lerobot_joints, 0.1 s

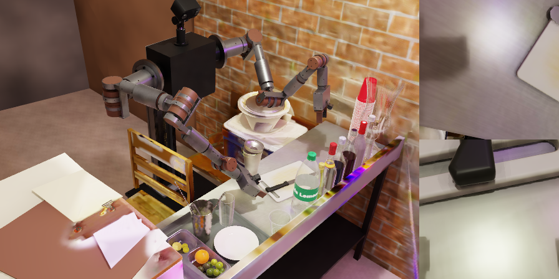R joints 1 87 -55 -67 85 -6 36, 651 -63 45, 30 64 -70, 89 -45 -3, 72. L joints -141 -105 78 -101 21 135 -14, 655 379 235, 22 -9 -97, 29 -94 15, 72. Torso joints 581. Base. Camera 1511 -1209 1283, -59 57 -56, 70 72 0
{"right_j1.pos": 1.3, "right_j2.pos": 86.7, "right_j3.pos": -55.2, "right_j4.pos": -66.5, "right_j5.pos": 85.0, "right_j6.pos": -6.1, "right_j7.pos": 35.8, "right_grip.pos": 100, "left_j1.pos": -140.9, "left_j2.pos": -104.7, "left_j3.pos": 77.7, "left_j4.pos": -101.5, "left_j5.pos": 21.5, "left_j6.pos": 134.9, "left_j7.pos": -14.2, "left_grip.pos": 100, "t1.pos": 580.7, "forward.pos": 0.0, "left.pos": 0.0, "turn_left.pos": 0.0}

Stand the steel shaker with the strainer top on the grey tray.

{"right_j1.pos": -2.5, "right_j2.pos": 86.5, "right_j3.pos": -57.2, "right_j4.pos": -66.5, "right_j5.pos": 88.7, "right_j6.pos": -17.4, "right_j7.pos": 26.6, "right_grip.pos": 99, "left_j1.pos": -140.9, "left_j2.pos": -104.7, "left_j3.pos": 77.7, "left_j4.pos": -101.5, "left_j5.pos": 21.5, "left_j6.pos": 134.9, "left_j7.pos": -14.2, "left_grip.pos": 100, "t1.pos": 580.7, "forward.pos": 0.0, "left.pos": 0.0, "turn_left.pos": 0.0}
